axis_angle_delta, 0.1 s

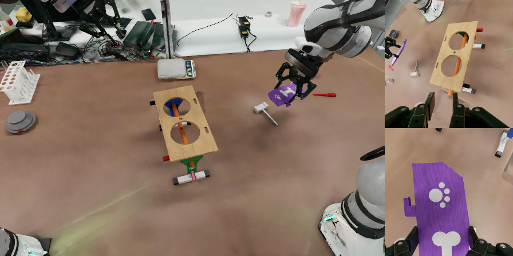R 444 -413 192, -10 40 -91, 83 53 14, 72. L 509 163 436, -28 -57 -77, -41 80 -44, 30. Camera -202 3 857, 62 -6 -79, -10 -99 0

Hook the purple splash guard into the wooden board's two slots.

right position: 0.0 2.9 2.0; rotation: 0.83 -0.03 0.56 3.6; gripper: 3.2
left position: 2.1 -4.2 -0.5; rotation: -0.45 0.88 0.13 4.0; gripper: 3.0
